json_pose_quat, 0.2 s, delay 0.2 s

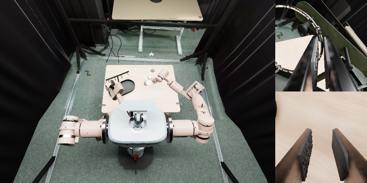R 568 -132 115, 45 16 -88, 35 -94 1, 24. L 544 230 174, 90 39 -21, 42 -60 68, 6. Camera -191 16 1357, 47 -2 -88, -2 -100 2
{"right": {"position": [0.568, -0.132, 0.115], "rotation": [0.041, -0.954, -0.171, -0.242], "gripper": 0.024}, "left": {"position": [0.544, 0.230, 0.174], "rotation": [0.112, 0.646, 0.431, 0.619], "gripper": 0.006}}

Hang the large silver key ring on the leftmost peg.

{"left": {"position": [0.547, 0.231, 0.173], "rotation": [0.114, 0.644, 0.431, 0.622], "gripper": 0.000}}
